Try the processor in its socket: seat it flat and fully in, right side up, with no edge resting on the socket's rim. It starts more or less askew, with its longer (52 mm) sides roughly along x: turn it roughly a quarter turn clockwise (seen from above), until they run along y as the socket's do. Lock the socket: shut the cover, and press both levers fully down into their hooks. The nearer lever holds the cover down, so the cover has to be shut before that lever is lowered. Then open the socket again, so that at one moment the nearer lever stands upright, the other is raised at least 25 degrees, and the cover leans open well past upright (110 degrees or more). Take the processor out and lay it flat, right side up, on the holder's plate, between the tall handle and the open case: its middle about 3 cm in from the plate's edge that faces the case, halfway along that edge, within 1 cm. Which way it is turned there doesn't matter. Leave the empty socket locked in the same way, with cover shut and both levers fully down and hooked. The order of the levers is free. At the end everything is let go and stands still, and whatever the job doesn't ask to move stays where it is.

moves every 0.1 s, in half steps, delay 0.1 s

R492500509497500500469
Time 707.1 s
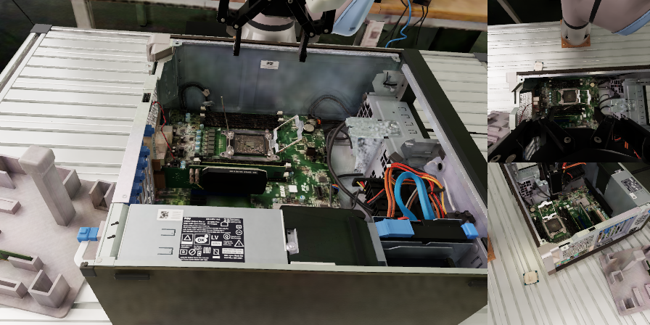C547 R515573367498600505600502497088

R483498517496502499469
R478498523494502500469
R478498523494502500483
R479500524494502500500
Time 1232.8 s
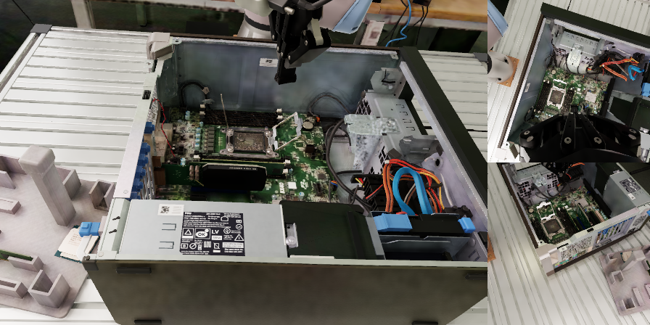C547 R521572354501600500532500405001

R525512517500512500500
R527514518502512501500
R524514518500512500500
R524514518499510502500
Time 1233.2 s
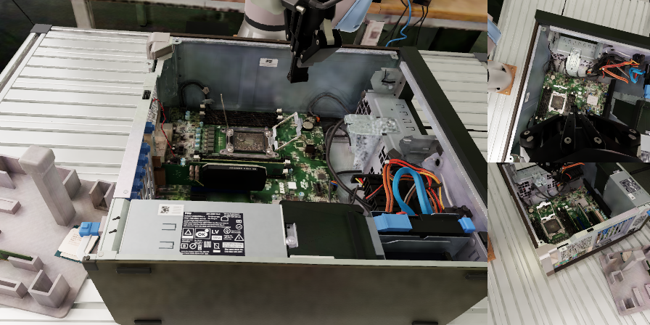C547 R525573357500600500525500403001

R524516518500510500500
R524512515500510500500
R519518514500510500500
R517520514500508500500
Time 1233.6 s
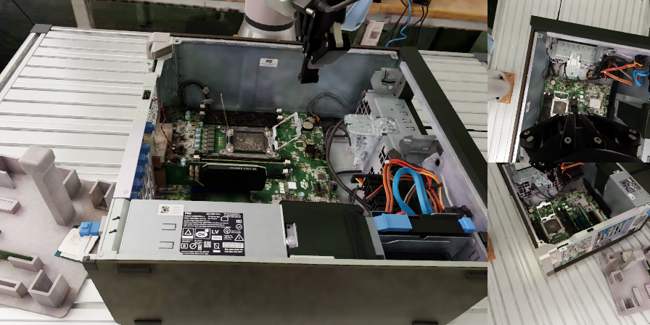C547 R530575360500600500519500402001

R518526516502506501500
R517526517502506501500
R517526517500506500500
R511518512
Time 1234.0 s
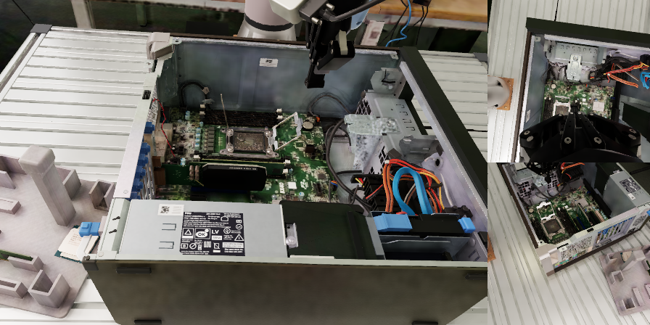C547 R533579362499600500514500401001

R511520509500504500500
R509524511500506500500
R511532515502508501500
R510528513500506500500
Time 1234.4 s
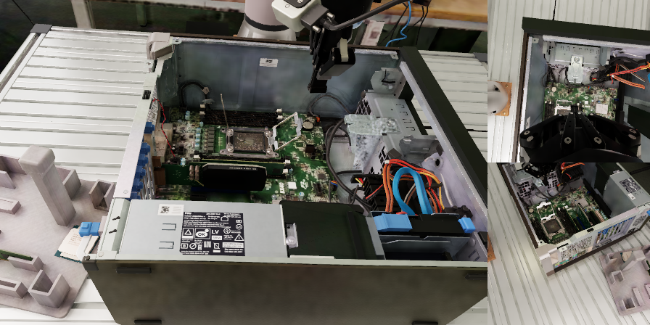C547 R535583364500600499511500401001

R509526511500504500500
R506524511500504500500
R506520508
R506518508500504500500
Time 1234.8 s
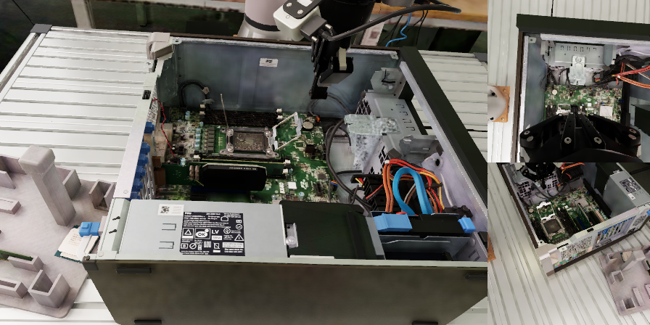C547 R536587366500600499508499400001

R506518508
R505518510500504500500
R505516507
R503514505502504501500
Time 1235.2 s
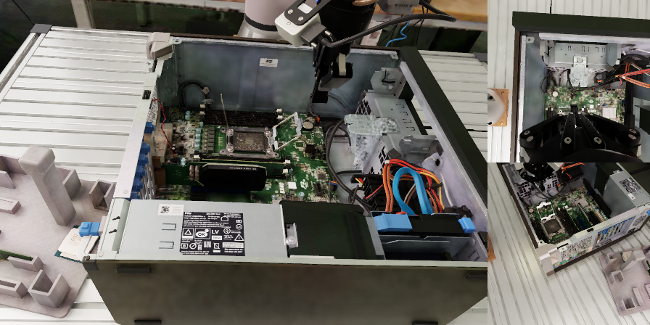C547 R537590367500600499506499400001

R503514505
R502514507
R503512505501502498500
R503510505
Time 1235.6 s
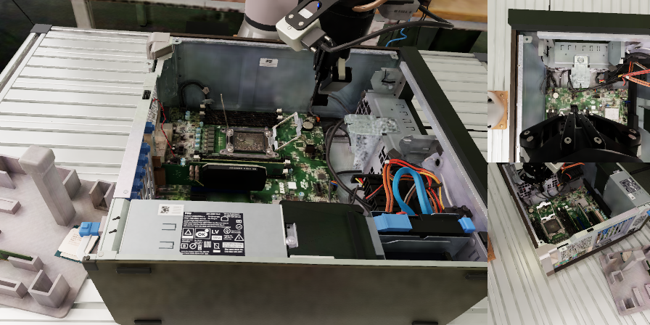C547 R538592368499600500504500400001

R503510505
R502510504
R502508504
R502508504500502500500
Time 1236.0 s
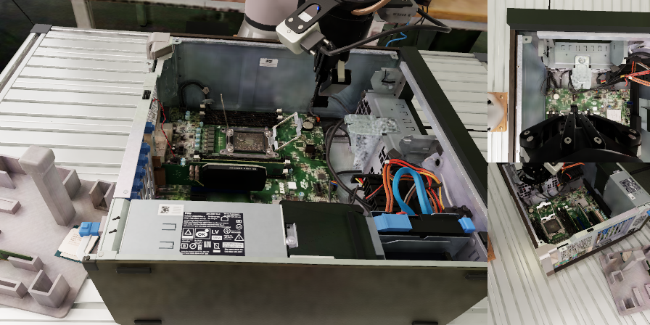C547 R539593369500600500504500400001

R502508504
R502508501
R503508503
R502508504
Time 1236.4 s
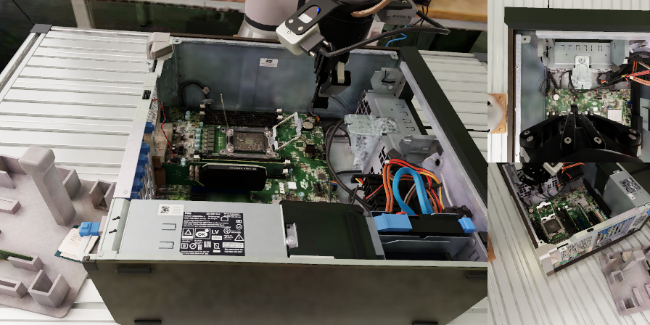C547 R539594369500600500503500400001

R502508504500502500500
R502508504
R502508504
R502506504
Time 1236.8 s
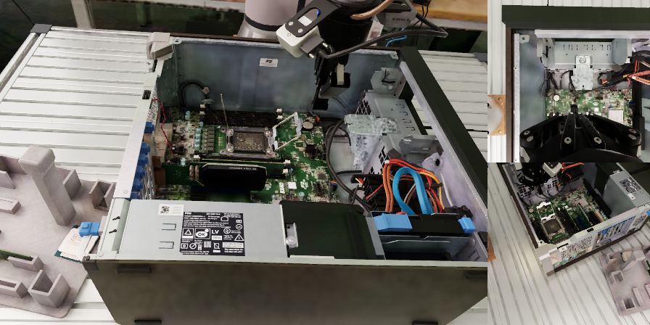C547 R539595370500600499502499400001

R502506501
R502506501
R502504501
R500504503
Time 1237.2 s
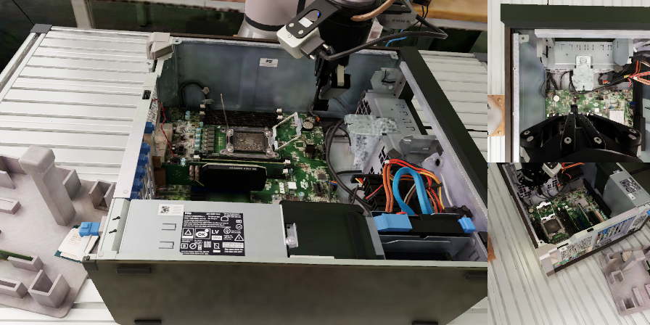C547 R539595370500600499502499400001

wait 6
R500512500
R500524500
R499534502
R499532502
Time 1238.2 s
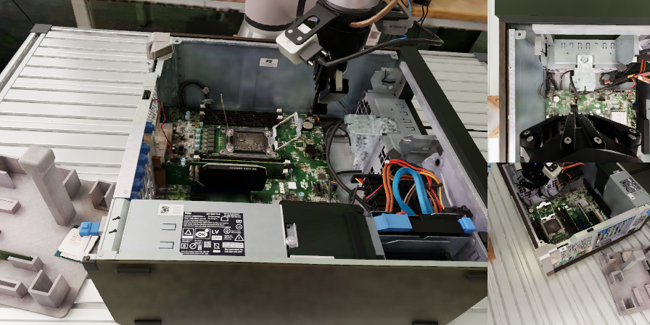C547 R539598370500600499502499400001

R497532500
R497532500
R497532500
R497526500
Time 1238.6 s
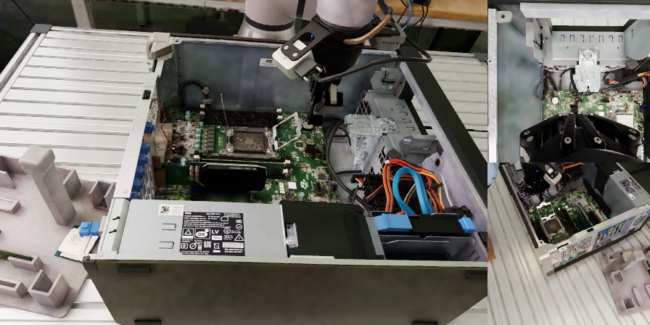C547 R539604370500600499502499400001

R487514500
R479506500
R470496501
R470492501
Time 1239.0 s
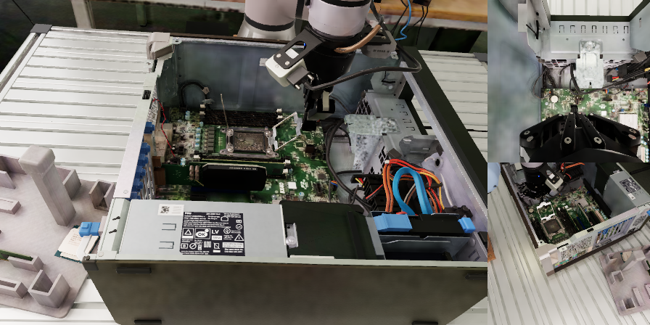C547 R536607370500600499502499400001

R476492500
R479488497
R476486498
R479486497
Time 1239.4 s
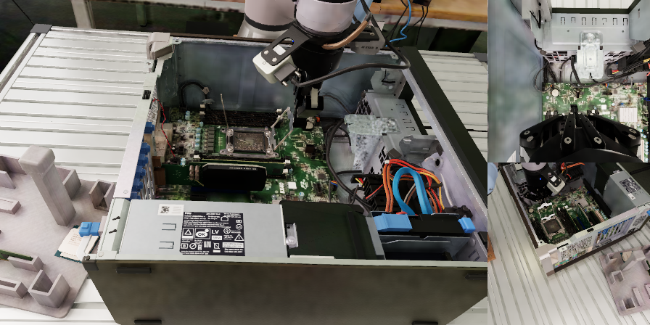C547 R532605370500600500502500400001

R477488499
R477486499
R477488499
R477490499
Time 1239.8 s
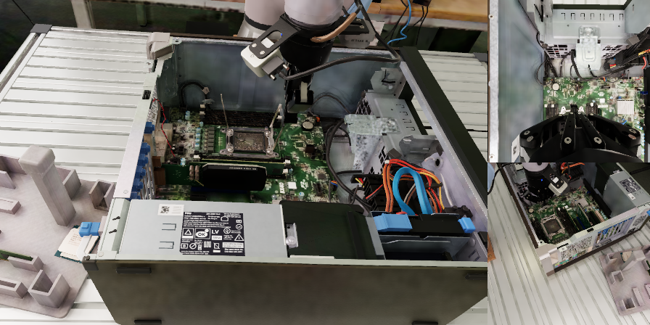C547 R528603370500600500502500400001

R473492498
R476492498
R476496498
R474496499
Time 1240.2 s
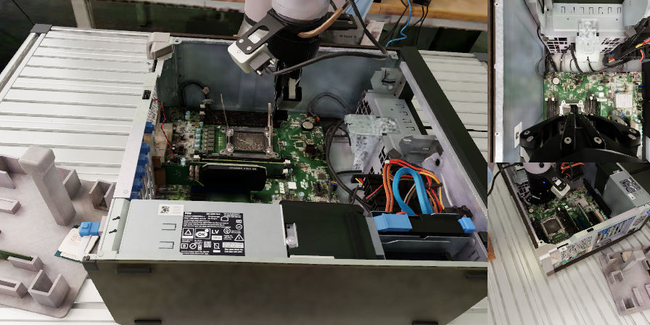C547 R524602370500600500502500400001

R476498498
R476494498
R473494498
R473492498
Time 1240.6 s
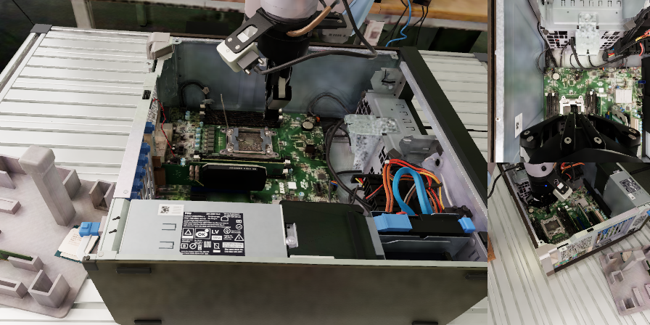C547 R519602370500600500502500400001

R477488499500502500540
R479482497500502500540
R473476498500502500540
R479480497500500500540
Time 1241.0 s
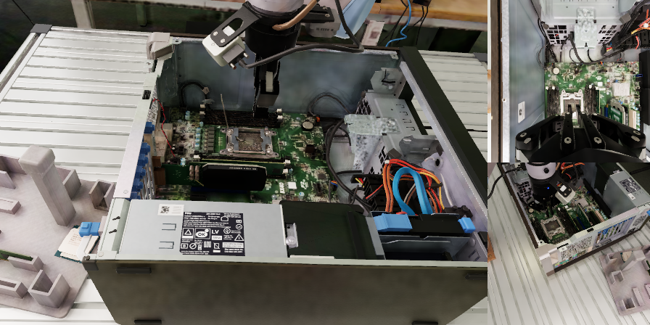C547 R515600370500600500501500400018

R476486498500500500540
R473490498500500500528
R466492497500500500516
R467492498
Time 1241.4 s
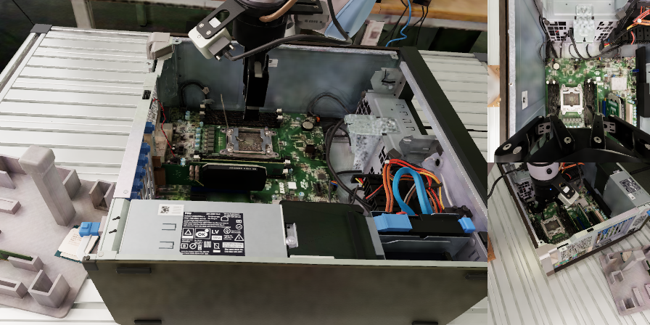C547 R509597370500600500501500400064

R477494499
R480496499
R479498497
R473498498
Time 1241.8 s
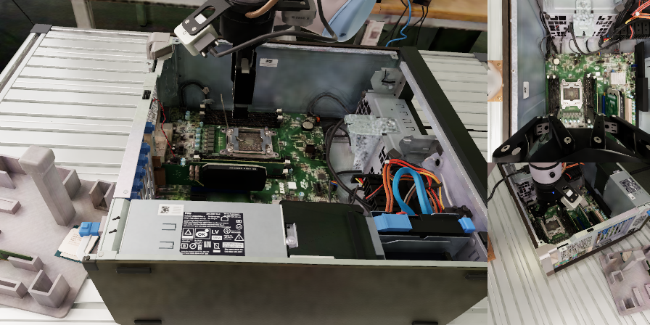C547 R506596370500600500501500400064

R476496498
R479498497
R481498497
R486498498
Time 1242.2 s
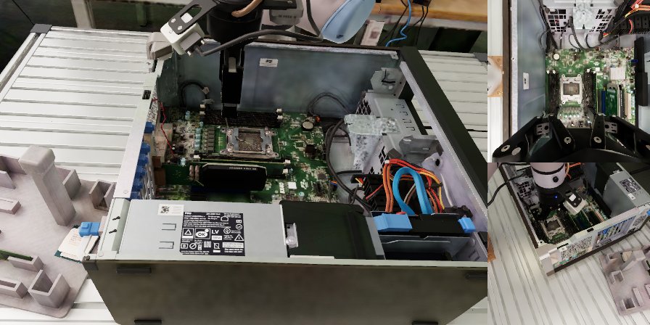C547 R502596369500600500501500400064

R486498498
R487498500
R486498498
R489498498
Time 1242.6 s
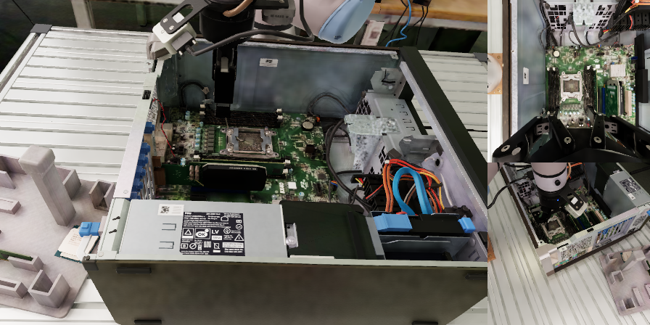C547 R499596369500600500501500400064

R489498498
R490498499
R490498499
R493500499
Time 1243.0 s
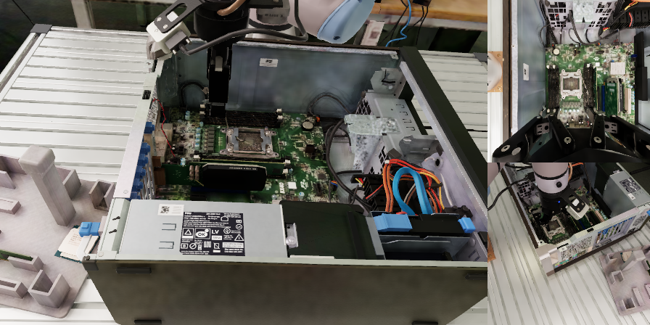C547 R498596369500600500501500400064

R491498498
R491498498
R491498498
R496500499
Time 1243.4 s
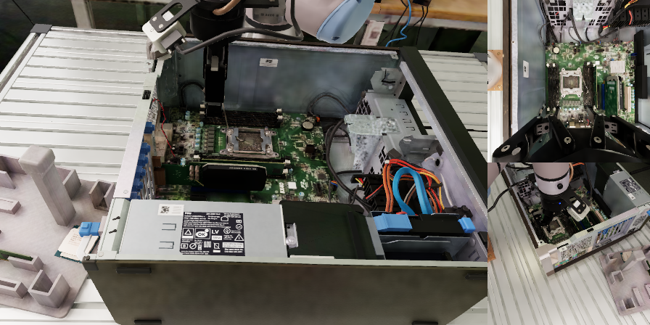C547 R496596369500600500501500400064

R494498498
R493498499
R493498499
R493498499
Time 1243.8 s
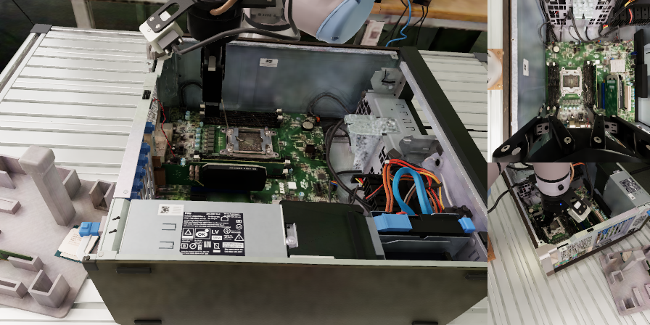C547 R495596369500600500501500400064

R494498498
R493498499
R494500498
R496498499
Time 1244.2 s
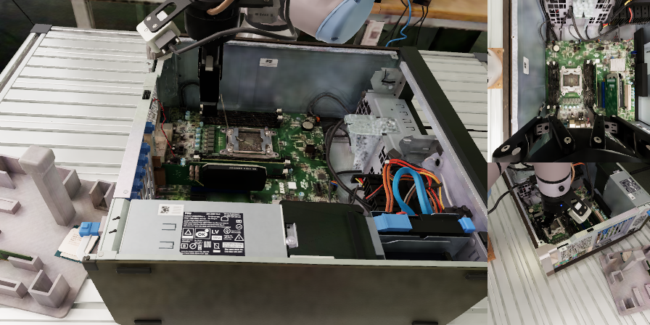C547 R494596369500600500501500400064

hold
hold
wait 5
R498512499
R498524499
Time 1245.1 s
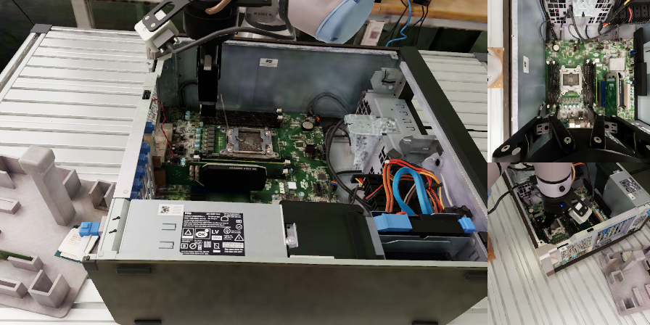C547 R494596369500600500501500400064

R499536502
R500526503
R509522502
R516520500
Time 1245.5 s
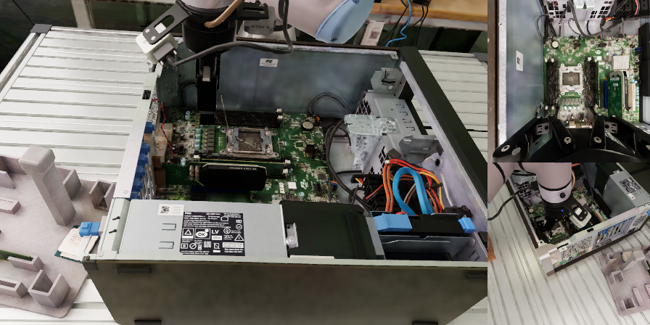C547 R494601369500600500501500400064

R527518502
R531510501
R527504502
R527504502
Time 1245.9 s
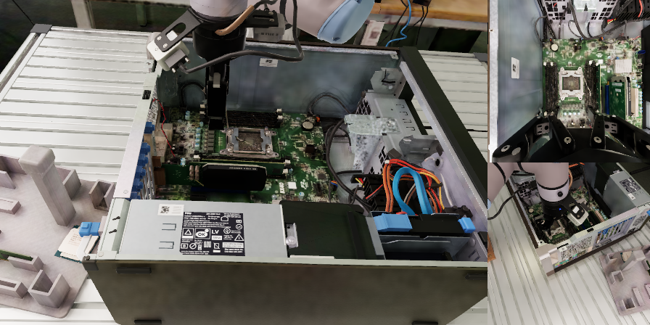C547 R498603369500600500501500400064

R529504504
R528504501
R528504501
R528506501
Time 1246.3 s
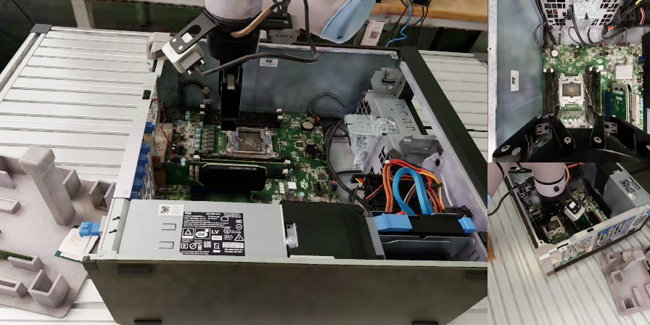C547 R502603369500600500501500400064

R524504502
R524508502
R524510502
R530514502
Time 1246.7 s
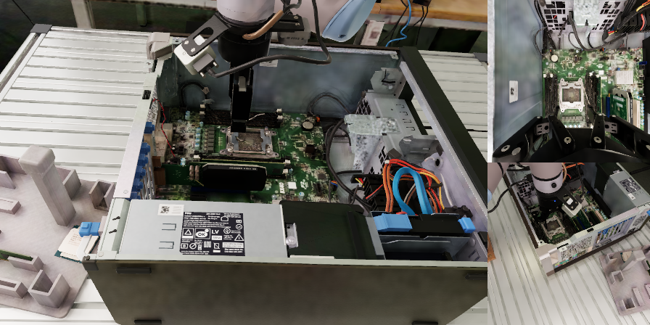C547 R507604369500600500501500400064

R526514501
R520512501
R514514502
R511516502
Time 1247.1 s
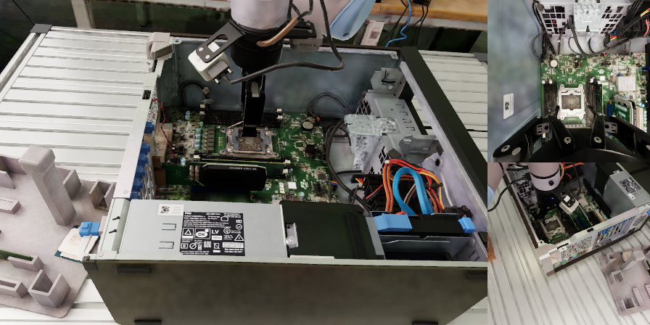C547 R511606369500600500501500400064

R511516502
R507516504
R503516503
R500518503
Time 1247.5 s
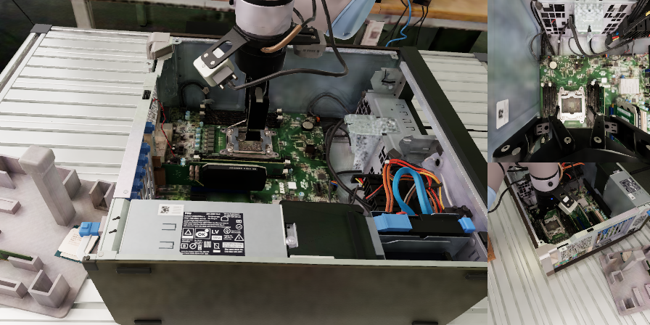C547 R512608369500600500501500400064

R500516500
R502514501
R502514501
R502514504
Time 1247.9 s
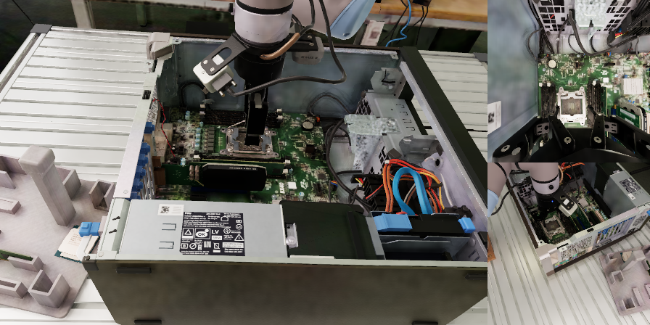C547 R512611369500600500501500400064

R500512503
R500510503
R502510501
R502510501
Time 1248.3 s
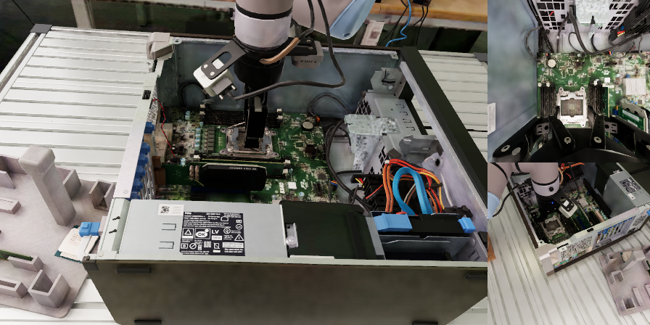C547 R512612369500600500501500400064

R503508503
R502508504
R502508504
R500510503
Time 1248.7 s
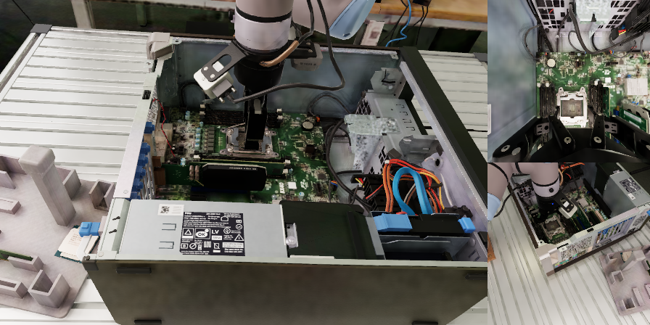C547 R512613369500600499501499400064

R500508503
R500508503
R502508504
R503510503
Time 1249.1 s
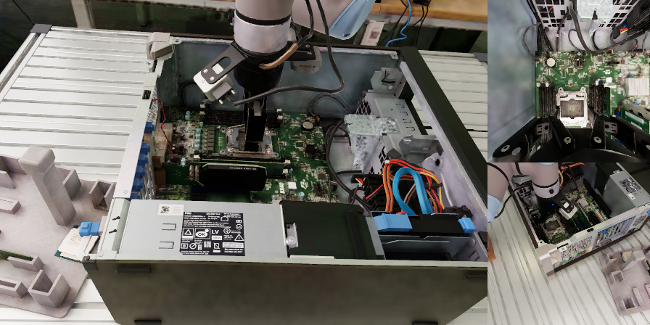C547 R512614369500600500501500400064

R502510501
R502508501
R500506503
R502504504
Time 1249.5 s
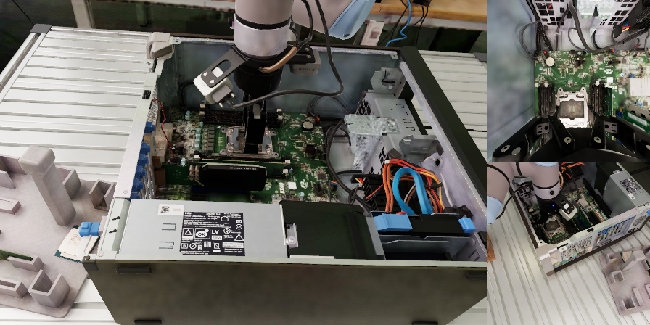C547 R512615369500600500501500400064

R502504504
R502504504
R500504503
R500502503
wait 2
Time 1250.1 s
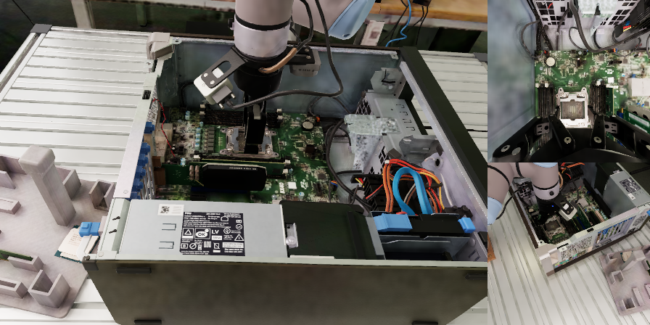C547 R512616370500600500501500400064

hold
R502502501
R502504504
R502504504
R502504504
R500504500
R500506500
R500506500
